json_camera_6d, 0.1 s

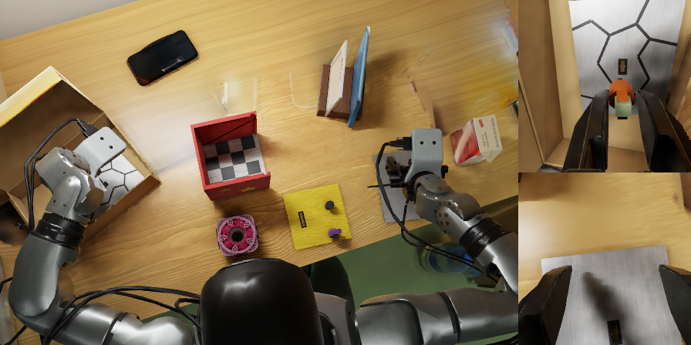R 279 -24 935, 2 -43 90, 100 0 -2, 61. L -293 14 877, -5 10 99, 72 70 -3, 17. Camera 942, 0 -19 -98
{"right": {"position": [0.279, -0.024, 0.935], "rotation": [-0.012, -0.901, -0.433, 1.000, -0.003, -0.021], "gripper": 0.061}, "left": {"position": [-0.293, 0.014, 0.877], "rotation": [0.697, -0.710, 0.103, 0.715, 0.698, -0.031], "gripper": 0.017}}

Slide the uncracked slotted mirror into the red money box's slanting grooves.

{"right": {"position": [0.278, -0.034, 0.934], "rotation": [-0.034, -0.901, -0.433, 0.999, -0.031, -0.015], "gripper": 0.062}, "left": {"position": [-0.293, 0.014, 0.877], "rotation": [0.697, -0.710, 0.104, 0.715, 0.698, -0.030], "gripper": 0.000}}
